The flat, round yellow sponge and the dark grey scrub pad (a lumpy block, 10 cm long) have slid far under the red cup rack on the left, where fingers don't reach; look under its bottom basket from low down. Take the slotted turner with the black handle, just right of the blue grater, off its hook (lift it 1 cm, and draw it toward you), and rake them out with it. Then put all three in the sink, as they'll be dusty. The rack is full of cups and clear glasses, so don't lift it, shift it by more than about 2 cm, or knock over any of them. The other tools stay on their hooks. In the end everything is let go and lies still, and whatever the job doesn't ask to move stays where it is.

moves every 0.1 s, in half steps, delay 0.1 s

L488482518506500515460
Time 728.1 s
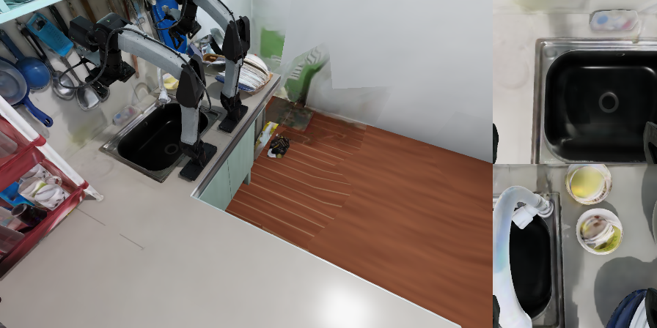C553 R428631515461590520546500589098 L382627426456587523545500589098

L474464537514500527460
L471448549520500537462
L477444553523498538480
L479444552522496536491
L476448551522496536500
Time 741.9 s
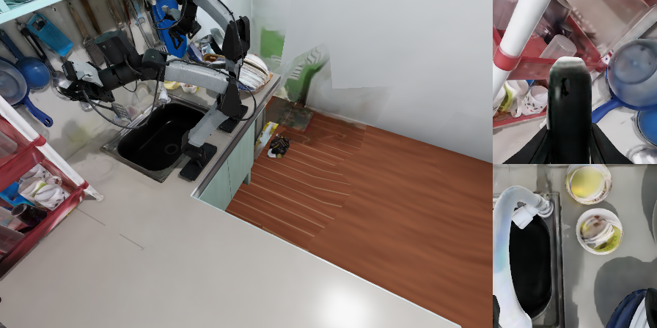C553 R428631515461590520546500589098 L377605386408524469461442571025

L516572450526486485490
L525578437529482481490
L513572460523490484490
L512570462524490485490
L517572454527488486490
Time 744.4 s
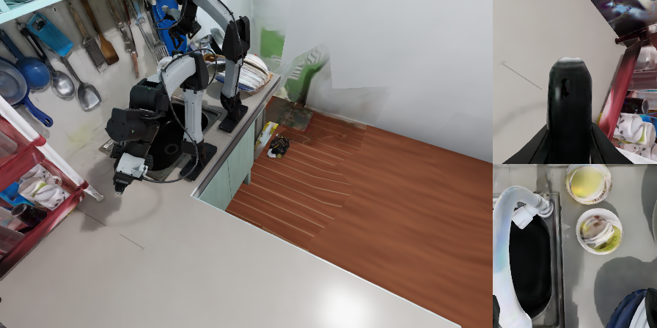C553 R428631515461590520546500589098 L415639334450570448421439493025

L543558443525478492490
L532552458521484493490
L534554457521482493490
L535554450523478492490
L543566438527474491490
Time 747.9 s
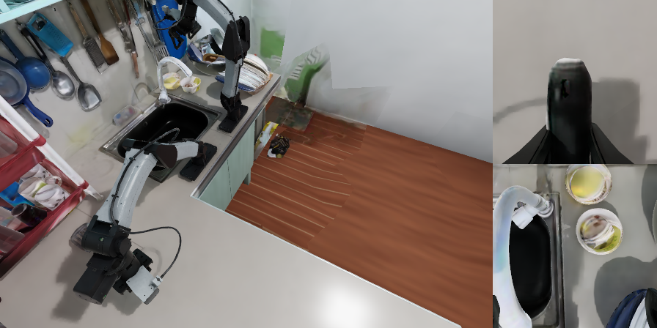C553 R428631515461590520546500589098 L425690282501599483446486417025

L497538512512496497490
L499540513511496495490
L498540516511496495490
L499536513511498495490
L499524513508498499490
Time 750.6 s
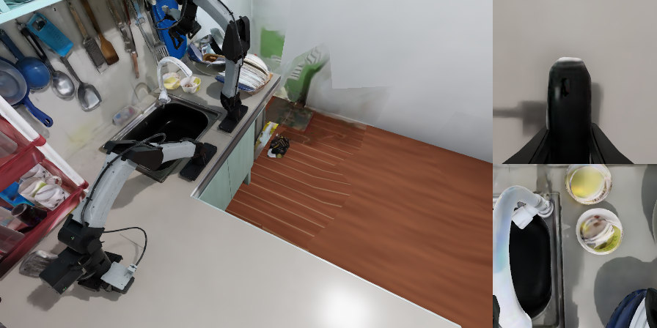C553 R428631515461590520546500589098 L398701282500596472475472407025

L429470522487494501490
L436472518487494501490
L432474518490496502490
L430476519490496502490
L439476511490496502490
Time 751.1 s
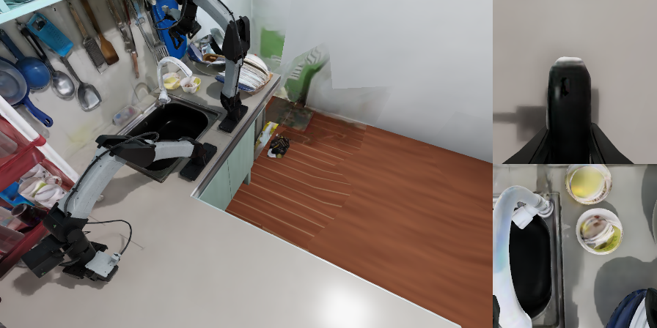C553 R428631515461590520546500589098 L384701289500596470475471407025

L446478501488504503490
L455484495491508504490
L473488492494516502490
L480490489494522501490
L485490495497526499490
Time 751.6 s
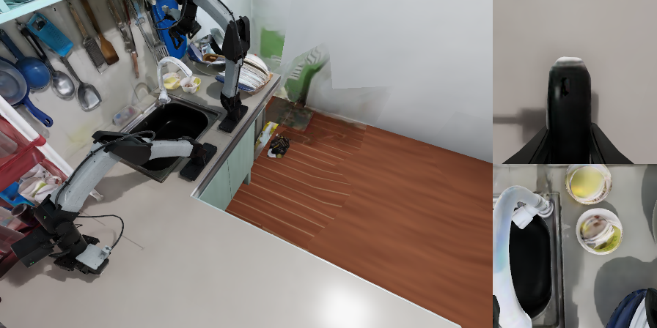C553 R428631515461590520546500589098 L377700293499595469472470409025

L489492505504528498490
L493494520509526496490
L497494528513524495490
L500494530513524495490
L498492531513522495490
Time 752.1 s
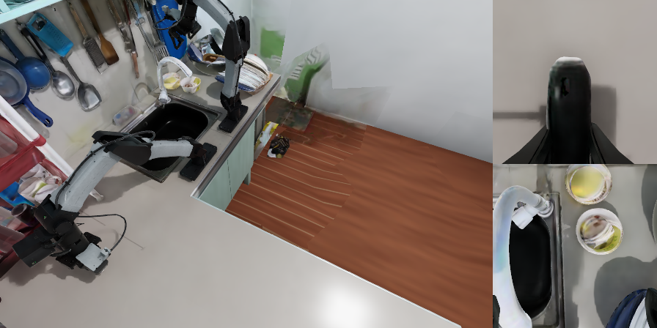C553 R428631515461590520546500589098 L378701297499597476461477411025

L498490531513522495490
L497488534513522495490
L494488533511524495490
L492488532511524495490
L489488531510526498490
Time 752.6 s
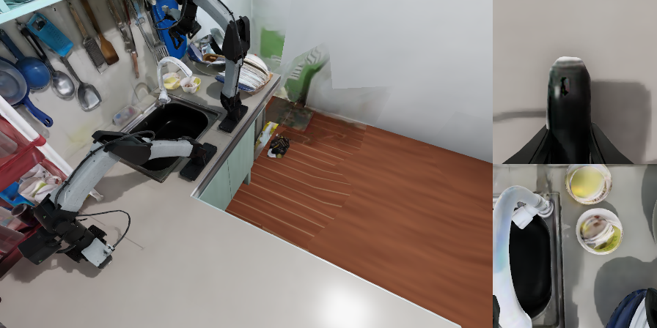C553 R428631515461590520546500589098 L381702305504599489452492413025

L485486526508526499490
L477486518505528502490
L474486515502528504490
L466486508498530505490
L464486507498532505490
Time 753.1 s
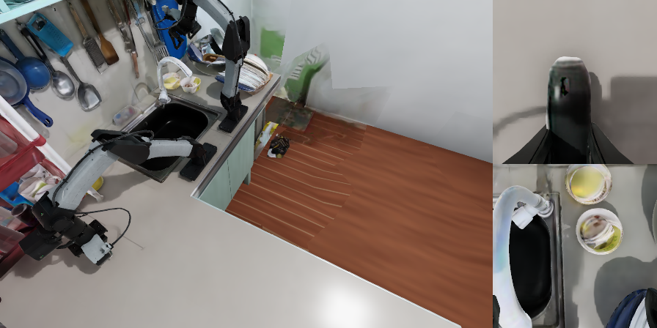C553 R428631515461590520546500589098 L380702310506600494441499419025

L464486507496532506490
L460484504495532509490
L460486504497532508490
L463484505496532506490
L468484501496526506490
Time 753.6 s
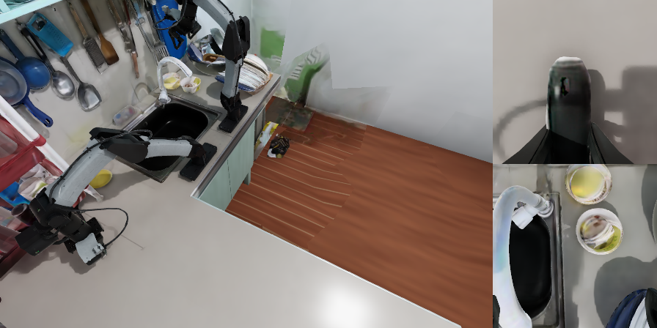C553 R428631515461590520546500589098 L376702312505600493429499429025

L469484498494524507490
L468484496495524509490
L468484496495524509490
L468484501494524507490
L465484500494524507490
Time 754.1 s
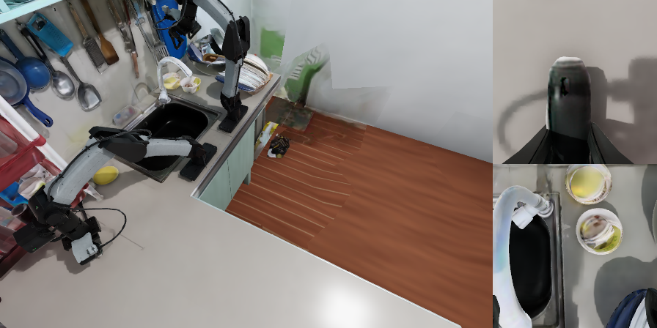C553 R428631515461590520546500589098 L373702313503600493422498438025

L466484501496524506490
L471484499496520506490
L476484495496514506490
L479484492496510506490
L479484492495508509490
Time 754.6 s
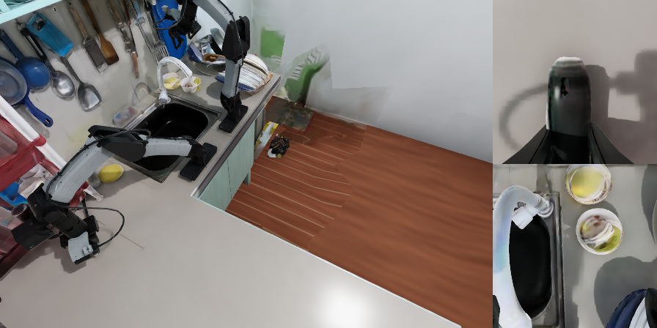C553 R428631515461590520546500589098 L371702315502600492417497444025

L479484492495508509490
L482484493496508506490
L484484494496506506490
L486484493496504506490
L492490497
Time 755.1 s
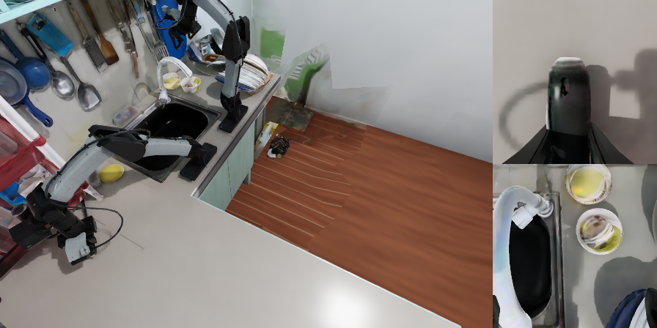C553 R428631515461590520546500589098 L370701314500600491415495447025

L494492496
L494492496
L497492497
L499494498
L499496498
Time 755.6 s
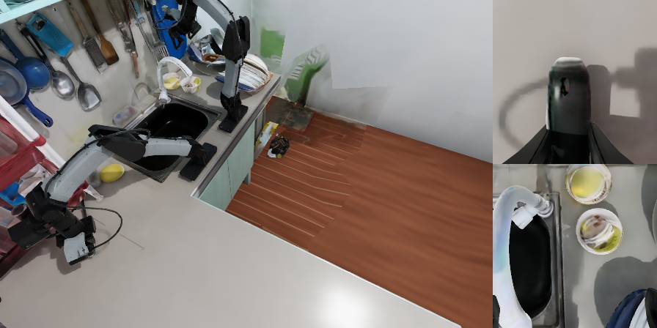C553 R428631515461590520546500589098 L369701314499600491415494448025

L500496500
L502496499
L502496499
L502496499
L502496499
L500496500
L500496500
L500496500
L500496500
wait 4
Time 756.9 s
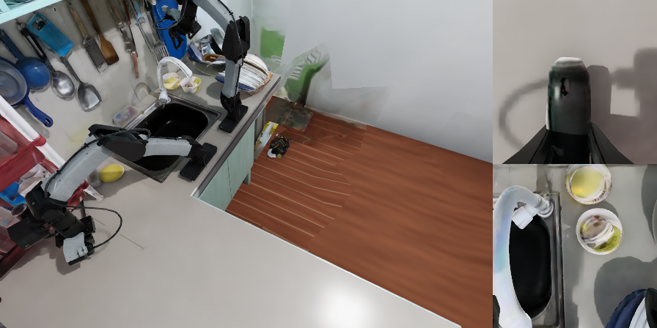C553 R428631515461590520546500589098 L369700313498600490415493448025

hold
L524498481500490500490
L547496463500482500490
L565494448498474501490
L563494449498476501490
L569496449498480501490
L568498449498484501490
L577500446498486501490
